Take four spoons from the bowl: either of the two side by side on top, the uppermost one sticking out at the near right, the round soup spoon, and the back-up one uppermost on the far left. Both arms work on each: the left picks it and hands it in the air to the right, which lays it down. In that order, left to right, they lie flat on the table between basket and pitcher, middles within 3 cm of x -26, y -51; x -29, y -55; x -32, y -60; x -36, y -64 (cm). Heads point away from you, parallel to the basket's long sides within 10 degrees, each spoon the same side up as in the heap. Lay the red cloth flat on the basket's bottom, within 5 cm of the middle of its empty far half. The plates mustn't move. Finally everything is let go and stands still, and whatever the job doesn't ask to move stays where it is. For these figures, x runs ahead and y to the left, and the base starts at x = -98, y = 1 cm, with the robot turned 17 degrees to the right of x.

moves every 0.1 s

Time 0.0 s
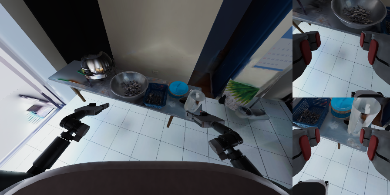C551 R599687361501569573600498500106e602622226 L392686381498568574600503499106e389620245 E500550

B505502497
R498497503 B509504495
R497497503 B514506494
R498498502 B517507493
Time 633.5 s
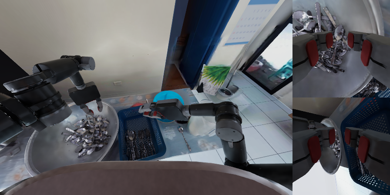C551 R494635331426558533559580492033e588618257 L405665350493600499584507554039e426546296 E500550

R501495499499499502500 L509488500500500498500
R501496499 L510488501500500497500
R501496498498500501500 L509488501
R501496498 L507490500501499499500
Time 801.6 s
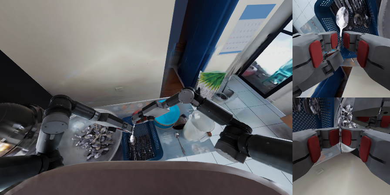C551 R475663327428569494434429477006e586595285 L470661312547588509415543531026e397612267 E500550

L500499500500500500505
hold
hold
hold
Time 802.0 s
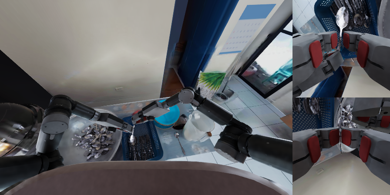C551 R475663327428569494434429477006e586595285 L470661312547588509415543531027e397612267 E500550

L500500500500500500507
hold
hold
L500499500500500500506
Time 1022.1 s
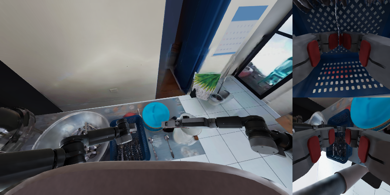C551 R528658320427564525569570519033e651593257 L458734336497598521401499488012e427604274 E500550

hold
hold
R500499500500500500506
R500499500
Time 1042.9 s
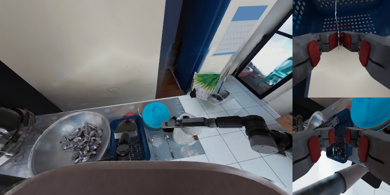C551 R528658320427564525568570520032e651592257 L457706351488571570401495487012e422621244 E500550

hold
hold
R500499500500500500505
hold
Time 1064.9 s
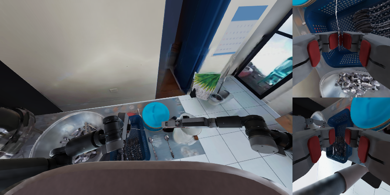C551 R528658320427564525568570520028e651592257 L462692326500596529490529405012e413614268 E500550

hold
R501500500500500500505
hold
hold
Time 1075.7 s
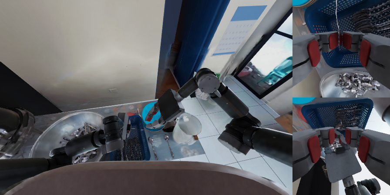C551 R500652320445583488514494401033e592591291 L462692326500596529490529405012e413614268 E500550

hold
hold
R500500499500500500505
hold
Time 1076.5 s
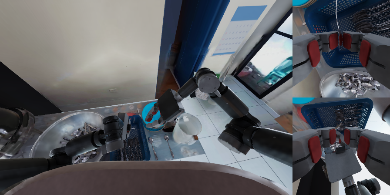C551 R500652320446583487514494401029e592591291 L462692326500596529490529405012e413614268 E500550

hold
hold
hold
hold
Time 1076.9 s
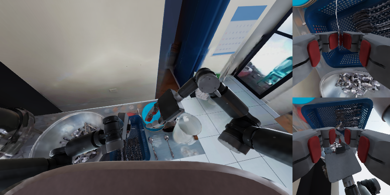C551 R500652320446583487514494401032e592591291 L462692326500596529490529405012e413614268 E500550

R500500500500500500505
hold
hold
R500499500500500500506
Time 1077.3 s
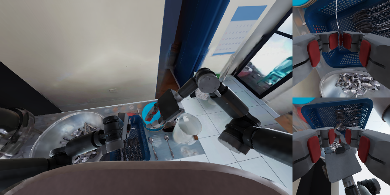C551 R500652320446583487514494401033e592591291 L462692326500596529490529405012e413614268 E500550

hold
hold
R499500500500500500506
hold
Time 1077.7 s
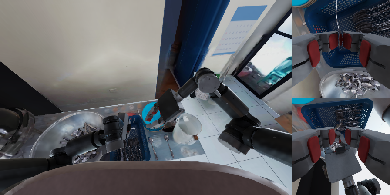C551 R500652320446583488514494401029e592591291 L462692326500596529490529405012e413614268 E500550

hold
R500500500500500500505
hold
hold
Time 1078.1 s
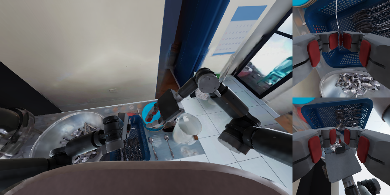C551 R500652320446583488514494401029e592591291 L462692326500596529490529405012e413614268 E500550

hold
hold
hold
hold
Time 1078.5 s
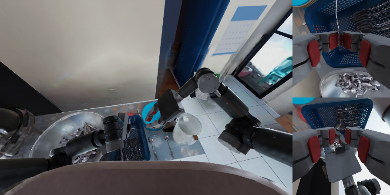C551 R500652320446583488514494401032e592591291 L462692326500596529490529405012e413614268 E500550

hold
hold
hold
R500500500500500500505
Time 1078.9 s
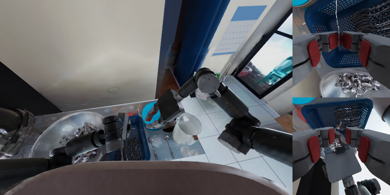C551 R500652320446583488514494401032e592591291 L462692326500596529490529405012e413614268 E500550

hold
hold
R500499500500500500507
hold
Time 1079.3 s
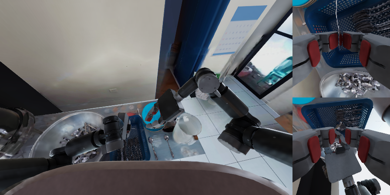C551 R500652320446583488514494401029e592591291 L462692326500596529490529405012e413614268 E500550

hold
R500500500500500500506
hold
hold
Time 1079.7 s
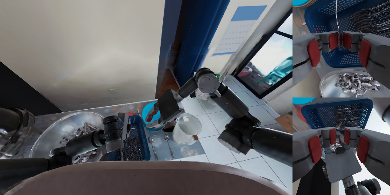C551 R500652320446583488514494401029e592591291 L462692326500596529490529405012e413614268 E500550

hold
hold
hold
hold
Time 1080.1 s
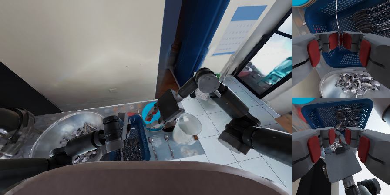C551 R500652320446583488514494401032e592591291 L462692326500596529490529405012e413614268 E500550

hold
hold
hold
R500499500500500500505
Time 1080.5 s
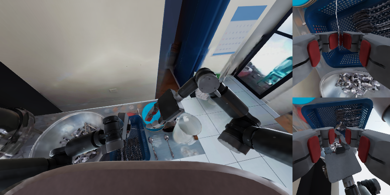C551 R500652320446583488514494401032e592591291 L462692326500596529490529405012e413614268 E500550

hold
hold
R500500500500500500507
hold
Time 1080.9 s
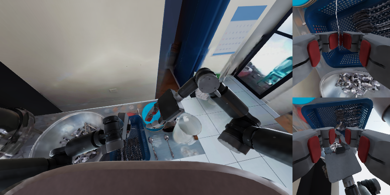C551 R500652320446583488514494401032e592591291 L462692326500596529490529405012e413614268 E500550

hold
R500500500500500500507
hold
hold
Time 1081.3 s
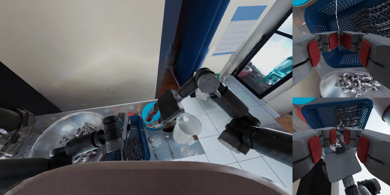C551 R500652320446583488514494401030e592592291 L462692326500596529490529405012e413614268 E500550

R499505499504502502506
R499509498507504503500
R499505498505503502500
R499505497505503502500
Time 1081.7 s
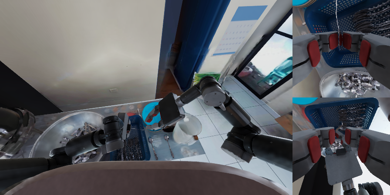C551 R500654320443582497509503400033e596599286 L462692326500596529490529405012e413614268 E500550

R499508497506504502500
R499509495505503501500
R499508497505503501500
R499507498505503502500
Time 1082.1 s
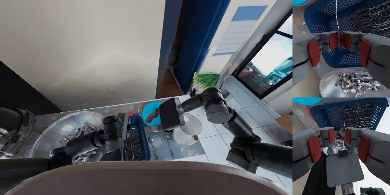C551 R499657319441581507503511401032e598607279 L462692326500596529490529405012e413614268 E500550

R500507497504503502500
R500506497503502501500e494517480
R499505497504502501507e490517479
R497503497503502502500
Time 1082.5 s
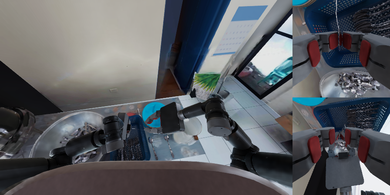C551 R499659319440579514500517402029e597614271 L462692326500596529490529405012e413614268 E500550

R499505497502502501500
R500505498503502501505
R500503497503501501500e491511480
R500503497502501500500e487510481
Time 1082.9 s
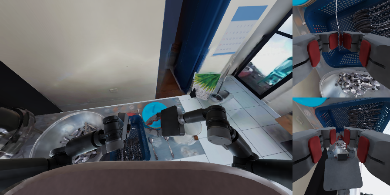C551 R499661318440578519497522402029e596618265 L462692326500596529490529405012e413614268 E500550

R498501498501502501507
R499502499
R499503499501501501500
R500502499502501501505e489507482
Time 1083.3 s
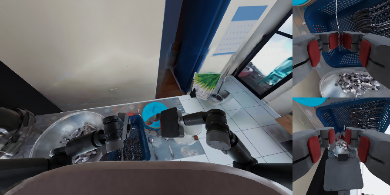C551 R499662318439577522495524403033e595620261 L462692326500596529490529405012e413614268 E500550

R500503498502501500500e486508481
R498502498501501501500
R499502498501501501500
R500502499502501501500e492505484
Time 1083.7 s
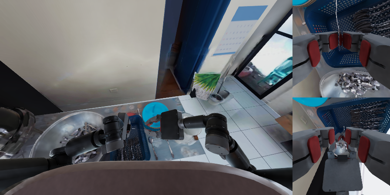C551 R499663318439575525494526404031e592622255 L462692326500596529490529405012e413614268 E500550

R500502499502501500500e489505482
R499502498501502501500
R499502498501501501506
R500502499
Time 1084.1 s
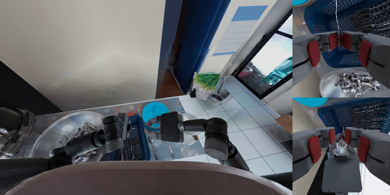C551 R499664317439574527491528404028e590624249 L462692326500596529490529405012e413614268 E500550

Re490501490
R500500500501500500507e491501491
hold
hold
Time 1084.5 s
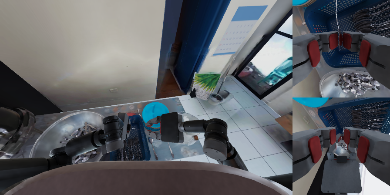C551 R499664317439574528491529405029e588624247 L462692326500596529490529405012e413614268 E500550

hold
hold
hold
hold
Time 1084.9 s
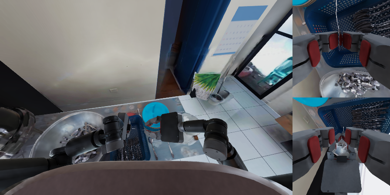C551 R499664317439574528492529405033e588624247 L462692326500596529490529405012e413614268 E500550

hold
hold
hold
hold
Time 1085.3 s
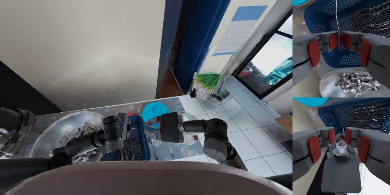C551 R499664317439574528492529405034e588624247 L462692326500596529490529405012e413614268 E500550

hold
hold
R500500500500500500505
hold
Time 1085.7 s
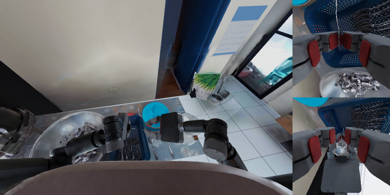C551 R499664317439574528492529405029e588624247 L462692326500596529490529405012e413614268 E500550

hold
R500500500500500500506
hold
hold
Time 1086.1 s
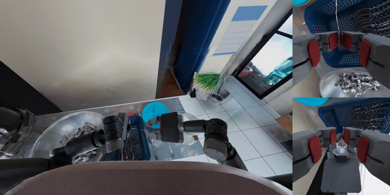C551 R499664317439574528492529405029e588624247 L462692326500596529490529405012e413614268 E500550

R500500500500500500507
hold
hold
R500499500500500500505
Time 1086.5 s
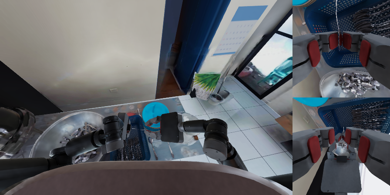C551 R499664317439574528492529405033e588624247 L462692326500596529490529405012e413614268 E500550

hold
hold
R500500500500500500505
hold
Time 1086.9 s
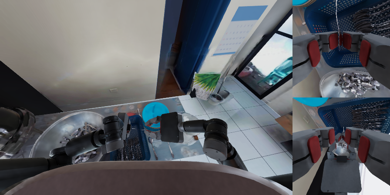C551 R499664317439574528492529405029e588624247 L462692326500596529490529405012e413614268 E500550

hold
hold
hold
hold
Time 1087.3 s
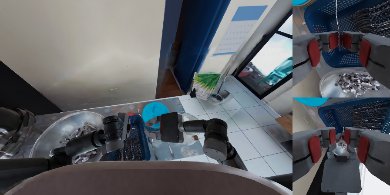C551 R499664317439574528492529405028e588624247 L462692326500596529490529405012e413614268 E500550

hold
R500500500500500500506
hold
hold
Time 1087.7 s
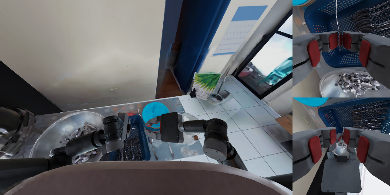C551 R499664317439574528492529405025e588624247 L462692326500596529490529405012e413614268 E500550

R500499500500500500507
hold
hold
R501500500500501500505
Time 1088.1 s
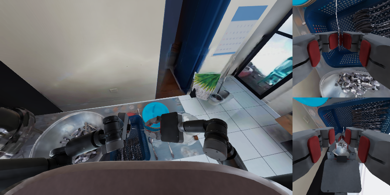C551 R499664317439574528491529405033e588624247 L462692326500596529490529405012e413614268 E500550

hold
hold
hold
hold
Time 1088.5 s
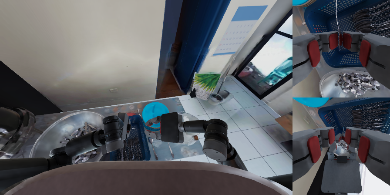C551 R499664317439574528491529405031e588624247 L462692326500596529490529405012e413614268 E500550

hold
hold
R500500500500500500505
R500500500
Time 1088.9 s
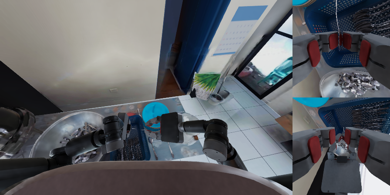C551 R499664317439574528491529405030e588624247 L462692326500596529490529405012e413614268 E500550

hold
R500499500500500500506
hold
hold
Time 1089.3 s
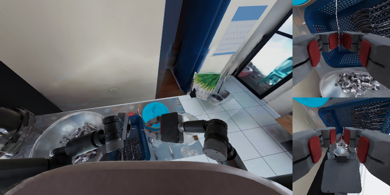C551 R499664317439574528491529405026e587624247 L462692326500596529490529405012e413614268 E500550

R500500500500500500507
R496504499
R492509498
R495507498
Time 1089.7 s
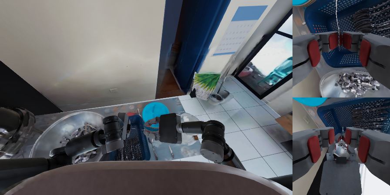C551 R497666317439574528491529405033e587624245 L462692326500596529490529405012e413614268 E500550

R494507499e487499491
R492509500e485499489
R493506499
R495506500499500500494
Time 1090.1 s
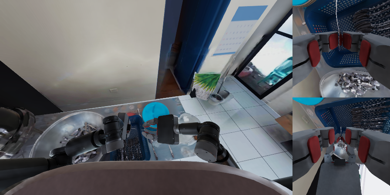C551 R494669317439574528491529405028e583624243 L462692326500596529490529405012e413614268 E500550

R494507502500500500492
R494507503
R495506502
R496505501e494499498
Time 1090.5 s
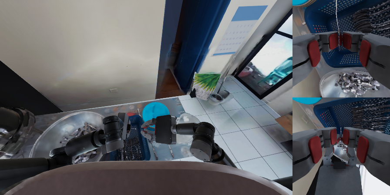C551 R492672318439574528491529405022e582624243 L462692326500596529490529405012e413614268 E500550

R496505502e494498498
R495505502
R496505501
R497503501
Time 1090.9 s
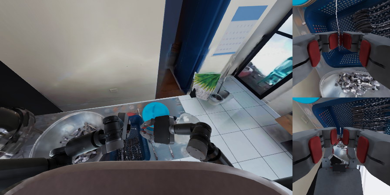C551 R490674318439574528491529405023e581624242 L462692326500596529490529405012e413614268 E500550

R497503501
R498503501
R498502501
R498502501
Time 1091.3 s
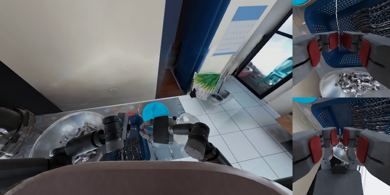C551 R489675319439574528491529405022e581624242 L462692326500596529490529405012e413614268 E500550

R498502501
R498502501
R498502501
R499502501
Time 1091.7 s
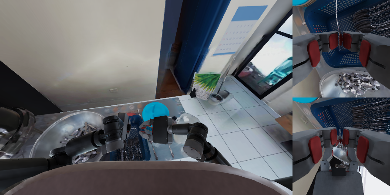C551 R488676319439574528491529405022e580623242 L462692326500596529490529405012e413614268 E500550

R499501501
R498501500
R498501500
R499502501
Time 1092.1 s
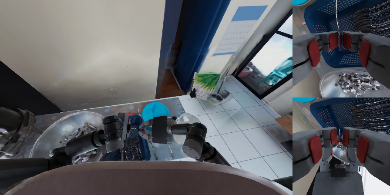C551 R488677319439574528491529405022e580623242 L462692326500596529490529405012e413614268 E500550

R499501501
R499501501
R498501501
R498502501
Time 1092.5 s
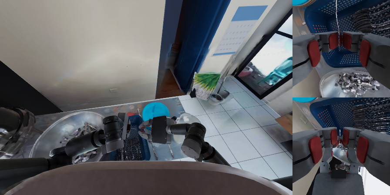C551 R487678319439574528491529405022e580623242 L462692326500596529490529405012e413614268 E500550

hold
Re504500504
Re504500504
hold
